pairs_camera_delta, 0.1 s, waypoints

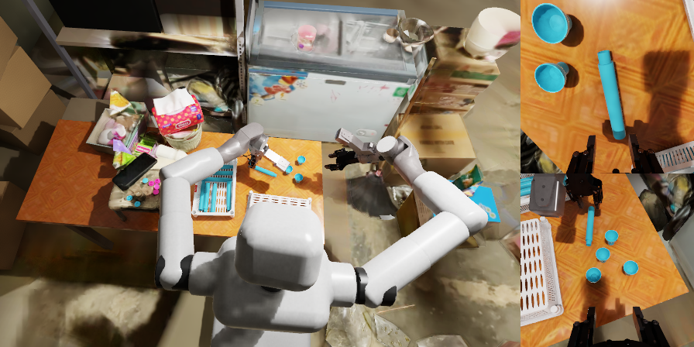R 277 -48 1242, -63 12 77, 38 -82 44, 45. L -16 -50 1369, 0 32 95, -54 80 -28, 40. Camera 1257, 1 -46 -89

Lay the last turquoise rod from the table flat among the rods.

R: position x=+1 y=+0 z=-1 rotation rx=+0.0 ry=-0.1 rz=-0.2 | L: position x=+19 y=+12 z=+5 rotation rx=-2.1 ry=-1.1 rz=-5.4 grip=+1
